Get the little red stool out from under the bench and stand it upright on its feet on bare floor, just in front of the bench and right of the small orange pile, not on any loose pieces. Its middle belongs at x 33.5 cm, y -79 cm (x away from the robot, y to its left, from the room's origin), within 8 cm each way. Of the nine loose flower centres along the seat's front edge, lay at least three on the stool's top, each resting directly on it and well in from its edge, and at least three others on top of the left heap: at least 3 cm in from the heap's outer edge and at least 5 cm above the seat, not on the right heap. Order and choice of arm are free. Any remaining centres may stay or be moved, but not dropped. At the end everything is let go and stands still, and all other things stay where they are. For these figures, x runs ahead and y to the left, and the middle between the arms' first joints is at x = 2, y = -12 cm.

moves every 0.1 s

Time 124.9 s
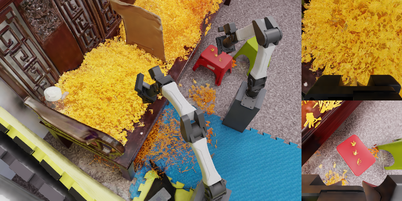C559 R616820528490588547598500520055 L492796426434575508513501599017

L496481502500515501500
L494470505502521502500
L487461508504524505500
L482457512506526507500
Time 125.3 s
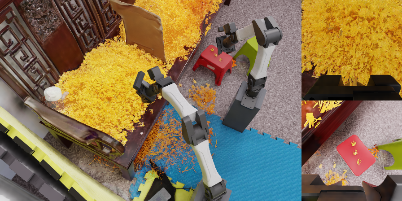C559 R616820528490588547598500520055 L491790425435574518530502595017

L477460515507526509500
L474465516507527510500
L473471516506527510500
L473473515506527510500
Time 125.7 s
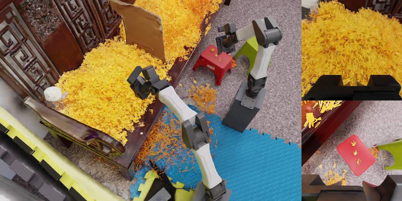C559 R616820528490588547598500520055 L482780428436567538550500586017

L468479517506527509500
L466483517506525508500
L471487517505521507500
L473497519504517505500
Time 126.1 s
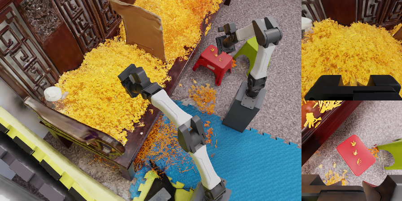C559 R616820528490588547598500520055 L471772429439559553565499576017

L479514519501515503500
L483530516499513500500
L489537513497511498500
L491532510497509498500
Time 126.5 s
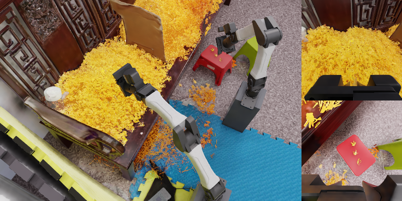C559 R616820528490588547598500520055 L466774432443556560572500569017

L493524509498507499500
L494520506499504500500
L495521504499503499500
L496524505499503499500
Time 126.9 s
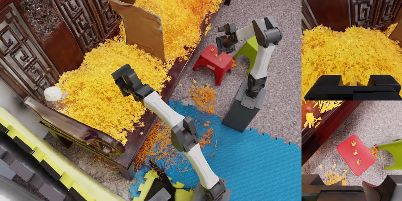C559 R616820528490588547598500520055 L464775433445556562574500567017

L497527504498502499500
L496530503498502498500
L498531502497502498500
L498530502497502497500
